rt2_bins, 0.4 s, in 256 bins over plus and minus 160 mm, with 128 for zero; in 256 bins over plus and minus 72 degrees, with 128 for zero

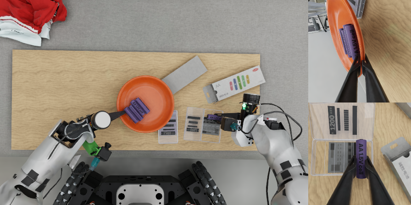R 255 -206 40, 12 65 -75, 99 -8 9, 13. L 251 62 73, 31 -77 -55, -23 50 -83, 4. Camera 287 7 830, 0 -4 -100, 4 -100 4

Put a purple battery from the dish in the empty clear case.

0 131 131 122 128 128 128 255 128 128 128 128 128 128 255
